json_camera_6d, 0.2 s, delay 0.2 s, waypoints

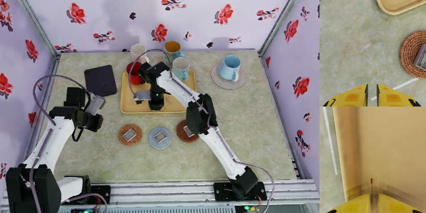R -22 4 1080, -8 60 80, -4 -80 60, 9. L -256 61 934, 18 14 97, 93 31 -22, 9. Camera 955, 0 -51 -86
{"right": {"position": [-0.022, 0.004, 1.080], "rotation": [-0.996, -0.021, -0.088, -0.035, -0.802, 0.596], "gripper": 0.009}, "left": {"position": [-0.256, 0.061, 0.934], "rotation": [0.332, -0.941, 0.069, 0.925, 0.310, -0.218], "gripper": 0.009}}

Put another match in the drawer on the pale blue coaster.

{"right": {"position": [-0.021, 0.008, 1.083], "rotation": [-0.996, -0.025, -0.089, -0.032, -0.808, 0.589], "gripper": 0.008}, "left": {"position": [-0.256, 0.062, 0.934], "rotation": [0.331, -0.941, 0.072, 0.926, 0.310, -0.216], "gripper": 0.008}}
